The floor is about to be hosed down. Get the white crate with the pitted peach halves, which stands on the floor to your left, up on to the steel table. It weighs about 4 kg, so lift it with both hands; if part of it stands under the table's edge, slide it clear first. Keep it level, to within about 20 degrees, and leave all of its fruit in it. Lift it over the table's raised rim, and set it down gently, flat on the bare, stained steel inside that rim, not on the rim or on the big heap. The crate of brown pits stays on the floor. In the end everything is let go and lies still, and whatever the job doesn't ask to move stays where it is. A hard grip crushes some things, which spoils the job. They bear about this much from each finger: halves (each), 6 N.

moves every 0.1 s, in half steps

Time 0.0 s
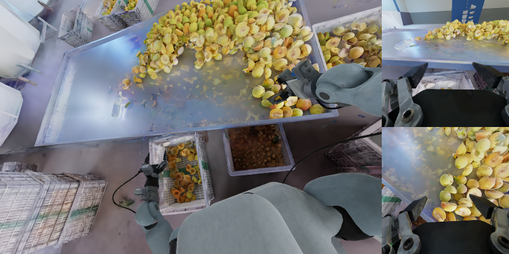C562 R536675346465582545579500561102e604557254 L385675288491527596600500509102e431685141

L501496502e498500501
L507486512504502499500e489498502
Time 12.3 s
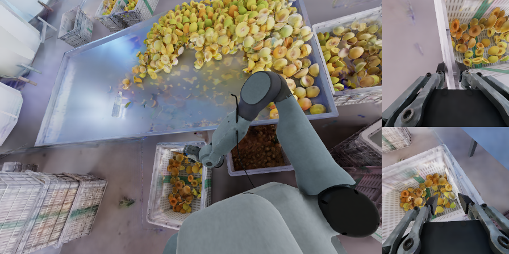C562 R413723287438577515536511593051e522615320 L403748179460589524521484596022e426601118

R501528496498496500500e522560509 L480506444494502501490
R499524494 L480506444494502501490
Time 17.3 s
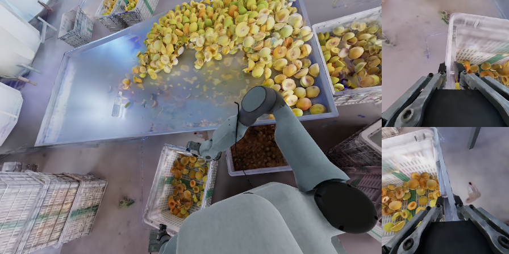C562 R410746297441579517536507593018e522637319 L354746177436576514515494599016e418613118

R502468441493502511490 L489496502501508502490
R504468441493502511490 L489494504500510502490
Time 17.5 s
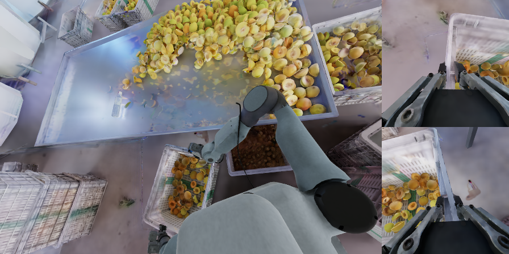C562 R413746295442579518539508592018e523637320 L354746177436575516518494598016e418612118

R506470442494502509490 L489494504502510500490
R504472439496502509490e494494499 L489496504502510500490
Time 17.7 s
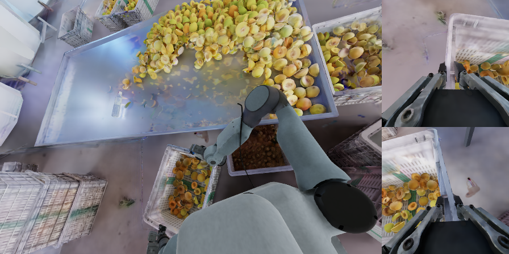C562 R415746293442579519541508591018e524638320 L354745177437576518521494598016e418611119

R504472441496502509490e490492498 L491496504501508502490
R502472441496502509490 L491498502500508502490
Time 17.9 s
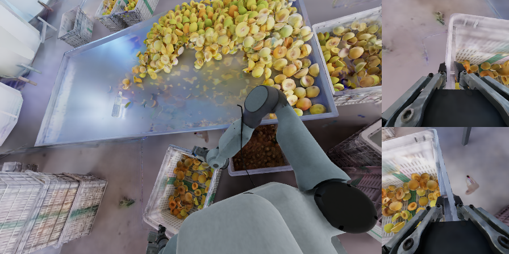C562 R419746290443579522545508589018e524637320 L353745177438575521524494597016e418610119

R497472444496500509490 L493498504500506500490
R492472447494498509490 L493496504502506500490
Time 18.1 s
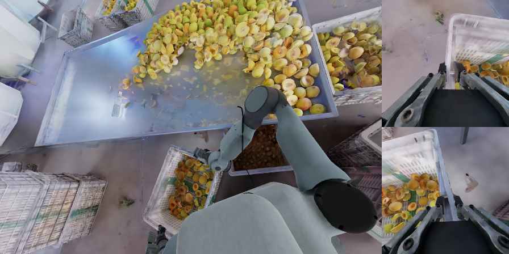C562 R422746288443579524547508588018e524638320 L353745176438576522526494596016e418609119

R490476456494496509490 L495500503
R491482461496496509490 L494504499
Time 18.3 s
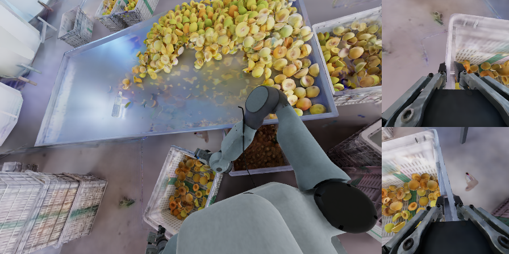C562 R423746287443579524548508587018e525638320 L353745176438575523528494596016e418609119

R491490469496496509490e494498499 L495508495
R493496476496496507490e496494499 L495512488
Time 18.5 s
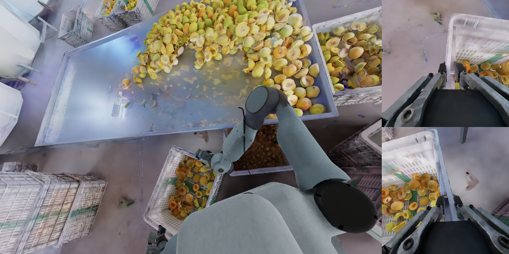C562 R424747286442578523548510587017e525638320 L353746176438575524528493596016e418609119

R493500484497494505490 L495516485
R498506489497494503490 L494516480
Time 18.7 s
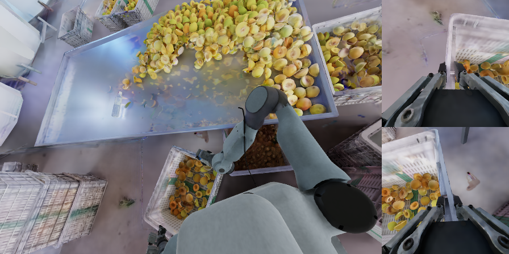C562 R424747286441577522547510588016e525638320 L352747176438575525529492595016e418610119

R498504491497496503517 L496512483498498500516
R500504492498498501518 L496510483496498499517
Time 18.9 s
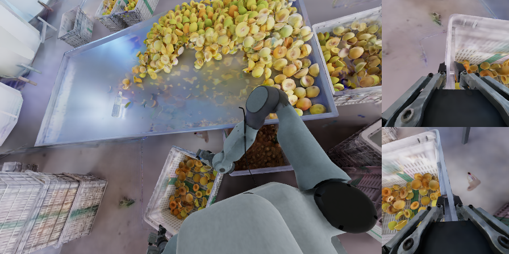C562 R424747285440577521546511588022e525638320 L352747177438574526530492595022e418610119

R500502492498498501515 L497510479497496497514
R500500498500500502505 L495510470494494499500
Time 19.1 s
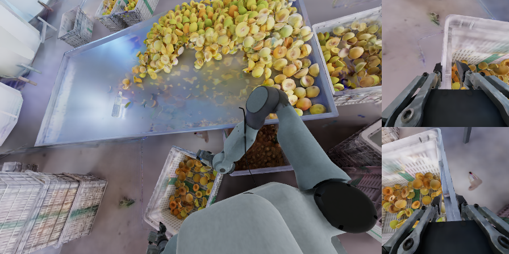C562 R423747284440577521545512588031e525638320 L352747178439574527531491595031e418611119

L496510466494494499500
L498510467494494499500
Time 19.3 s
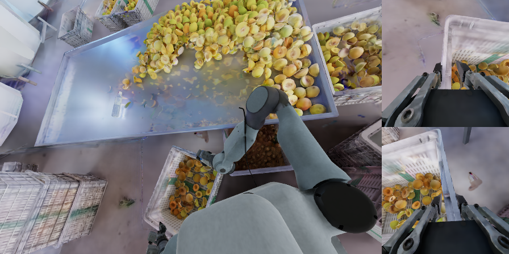C562 R423747284439577521545512588032e525639320 L352747178438574527531491595031e418611119

L496512464494494499500
L496512464494494499500
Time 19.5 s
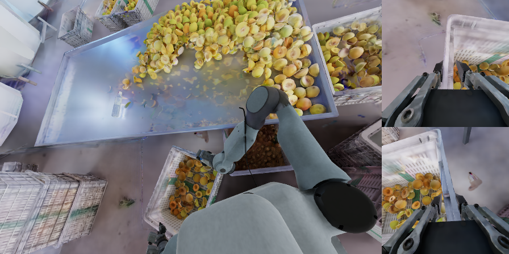C562 R424747284439577521546512588032e525639320 L352747176438574526530492595031e418611119

L498508473
L501504486
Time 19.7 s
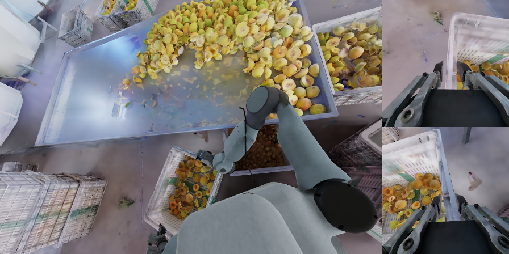C562 R424747285439577521546512588032e525639320 L352748175438575525529492595031e418611119

L500504490
L501502494
